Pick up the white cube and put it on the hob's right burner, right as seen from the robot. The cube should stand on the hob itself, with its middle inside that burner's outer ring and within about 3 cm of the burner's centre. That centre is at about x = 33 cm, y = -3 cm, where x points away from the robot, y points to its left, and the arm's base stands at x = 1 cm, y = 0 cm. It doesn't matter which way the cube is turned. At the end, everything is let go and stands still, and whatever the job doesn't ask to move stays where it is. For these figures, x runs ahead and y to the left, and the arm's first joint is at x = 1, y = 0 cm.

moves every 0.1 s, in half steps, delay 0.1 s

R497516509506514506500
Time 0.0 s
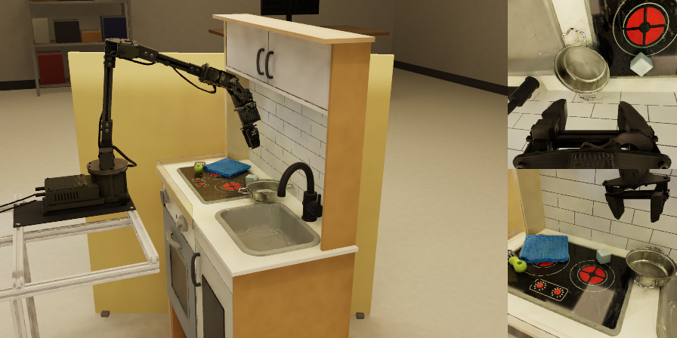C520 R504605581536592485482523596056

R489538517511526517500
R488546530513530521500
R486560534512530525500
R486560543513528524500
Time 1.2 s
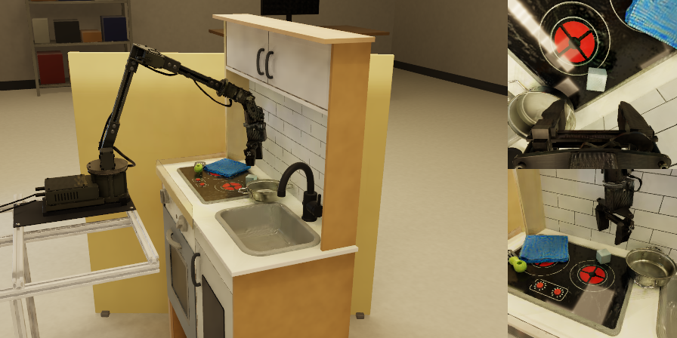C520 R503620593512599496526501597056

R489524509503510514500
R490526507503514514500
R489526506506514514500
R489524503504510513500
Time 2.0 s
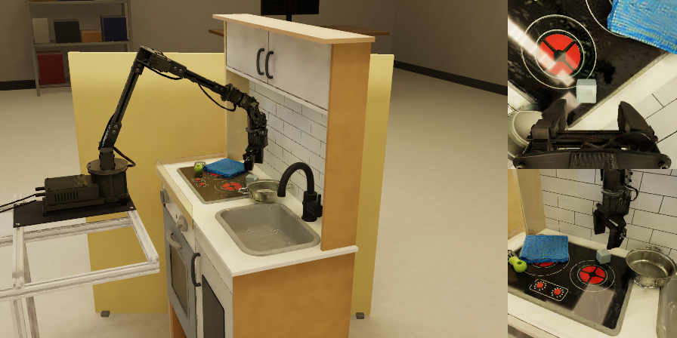C520 R503624596505600501535498594056

R491512497499500507500
R491512497499500507500
R493508499
R496504501
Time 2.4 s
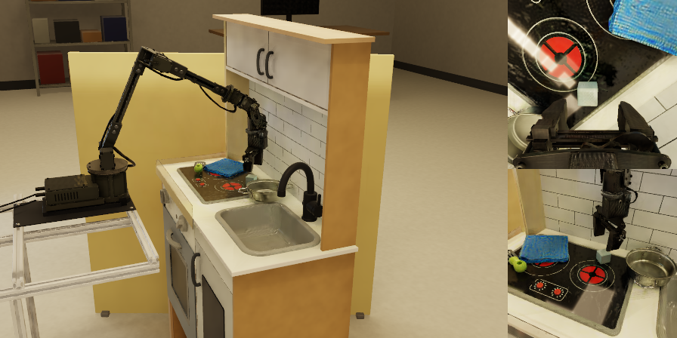C520 R502625596503600500535499594056

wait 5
R497516497
R494530494
R496540496
R499542499
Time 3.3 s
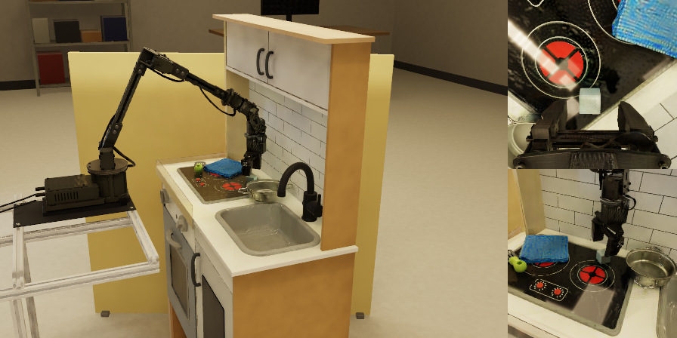C520 R501629595502600500536500593056

R499532499
R499524499
R500512500501500499460
R500504500501500499460
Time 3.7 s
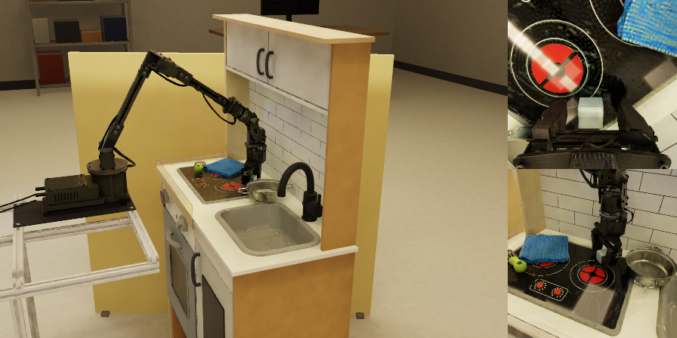C520 R501634595501600500536499593042

R501500499499500499460
R501500499499498499476
R501500499500498497477
R501500499500498497477
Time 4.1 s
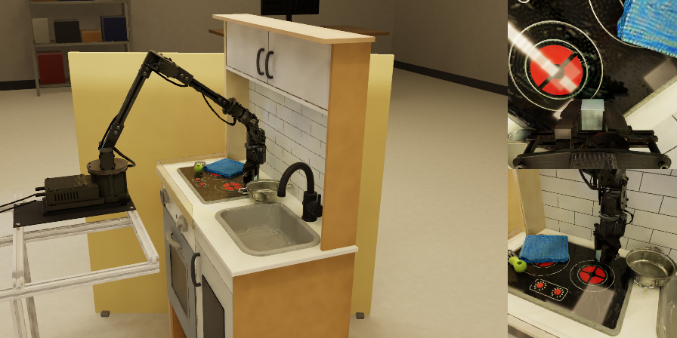C520 R501635595501600500536499593024

R499486499
R496470499
R487456496
R482446493
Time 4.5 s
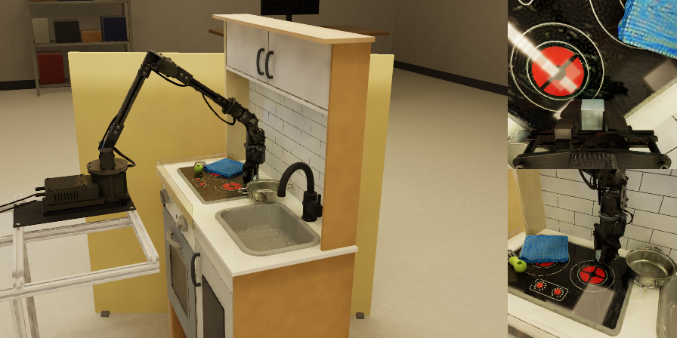C520 R499633595500600500536500593024

R490458496
R499480499
R500492500
R500494500
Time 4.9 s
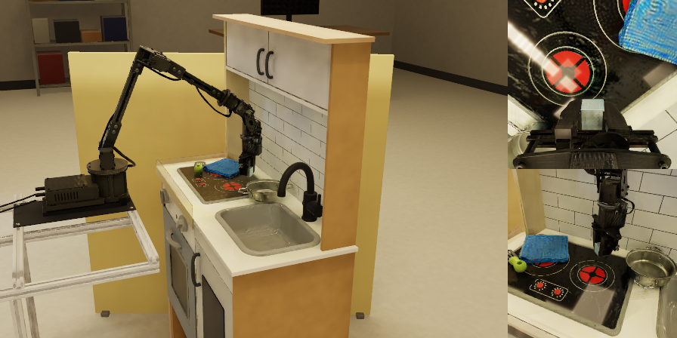C520 R498628594501600500536499593024

R500494500
R500494500
R500494500
R500494500
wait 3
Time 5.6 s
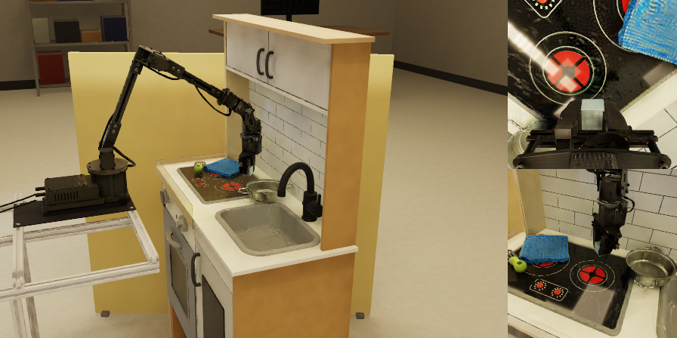C520 R498627594502600500536499593024

hold
R474500492
R453500485
R457498486
R476510493
R487522496
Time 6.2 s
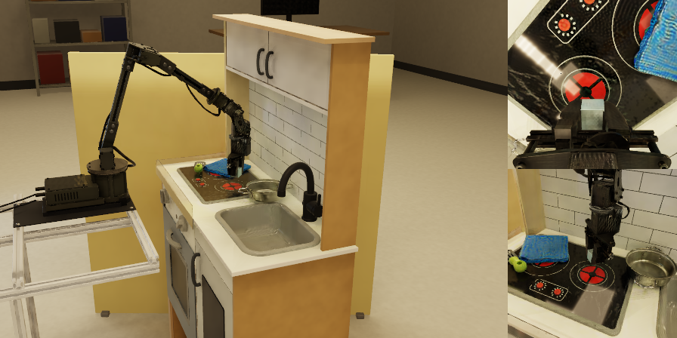C520 R490628592500600500537500593024

R491526497
R493524499
R493520499
R493518499
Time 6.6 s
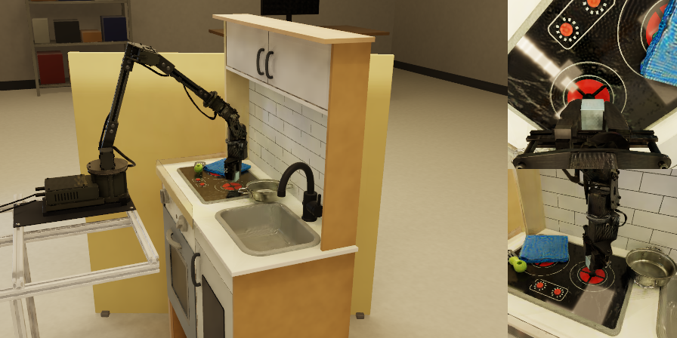C520 R489631591502600500537499593024

R496518499
R497520500
R497522500
R497518500500500503533
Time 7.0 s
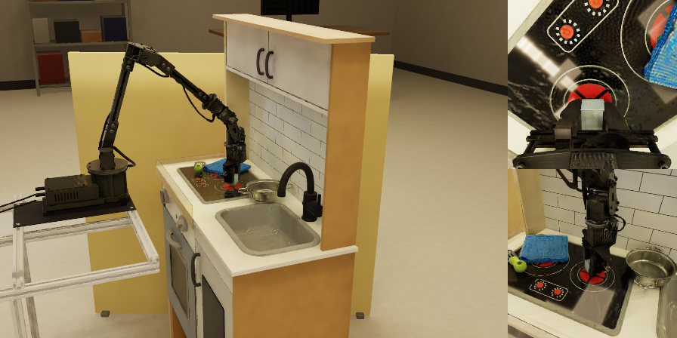C520 R488633591503600500537498593024

R497512500500500503533
R499508499499500501526
R499508499499500501507
R500508500
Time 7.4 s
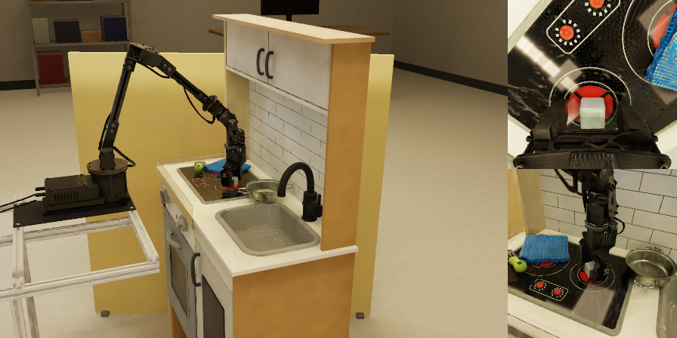C520 R488634591502600500537499593055

R499506501
hold
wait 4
R500478500
R500456500
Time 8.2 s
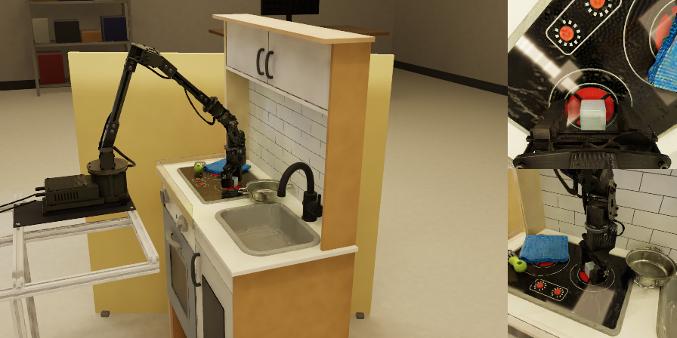C520 R488635591502600500537499593055

R503430500
R509412503
R509424503503500494500
R507444501
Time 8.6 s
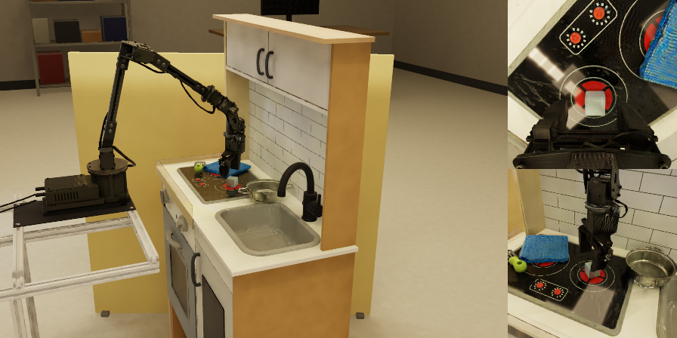C520 R487624591499600499537501593055

R504468501
R504482501
R503488500
R501490499
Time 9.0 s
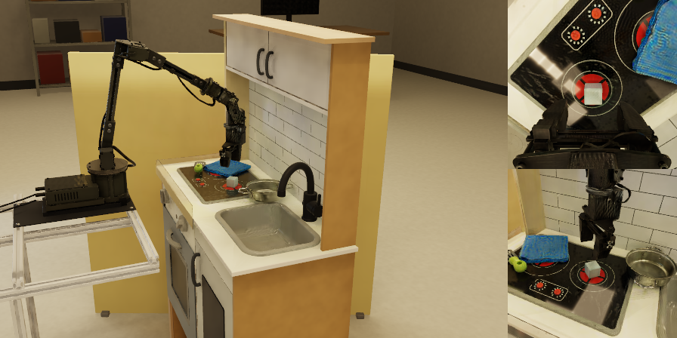C520 R487620591499600500537500593055

R501490499
R503492500
R501496499
hold
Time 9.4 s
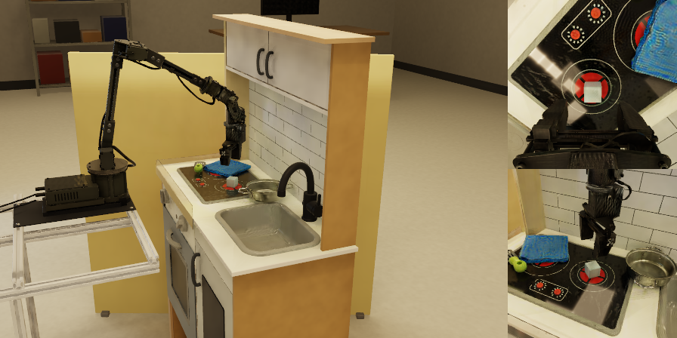C520 R488619591500600500537500593055

hold
hold
hold
hold
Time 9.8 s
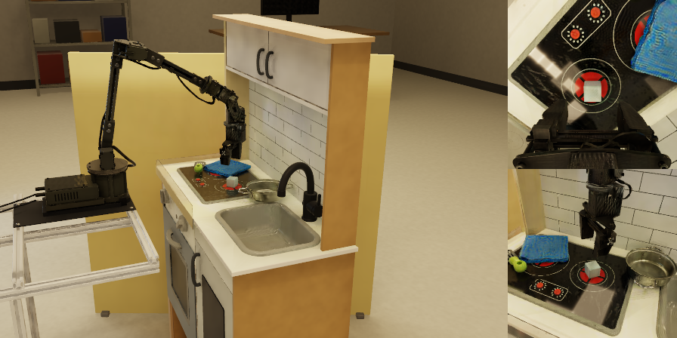C520 R488619591501600500537500593055

hold
hold
hold
hold
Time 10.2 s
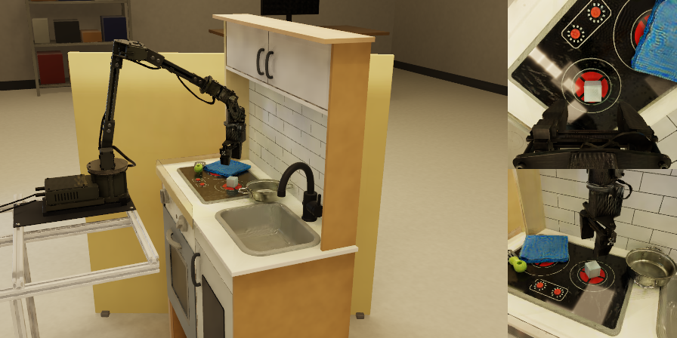C520 R488619591501600500537500593055

hold
hold
hold
hold
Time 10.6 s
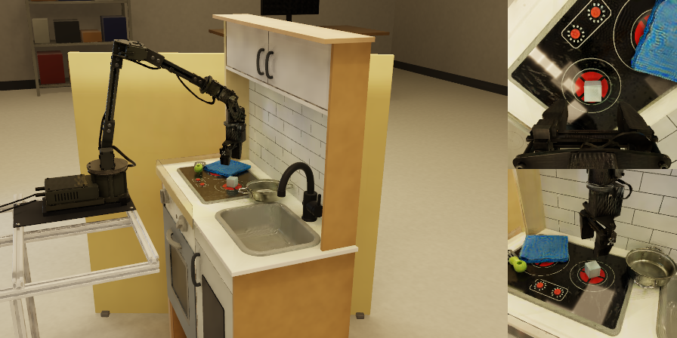C520 R488619591501600500537500593055

done
